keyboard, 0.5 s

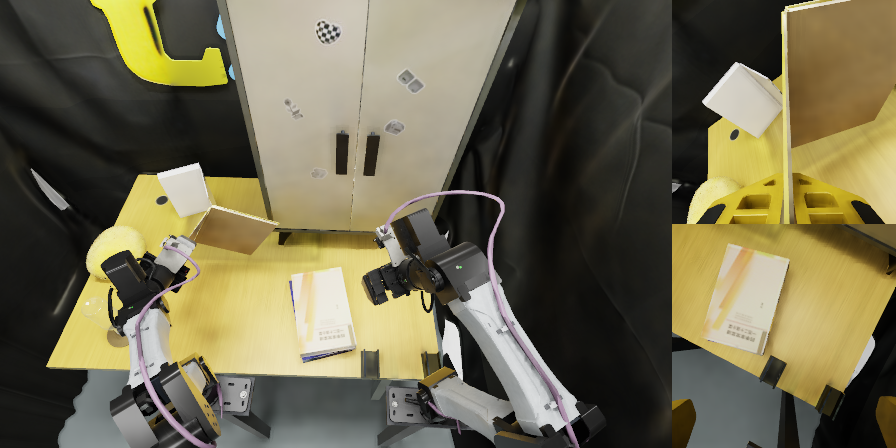R 130 669 335, -20 89 40, 89 -1 45, 94. L -369 767 445, 7 43 90, 82 48 -30, 2. Camera 1123, 1 82 57, 100 -2 0

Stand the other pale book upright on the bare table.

L> x2
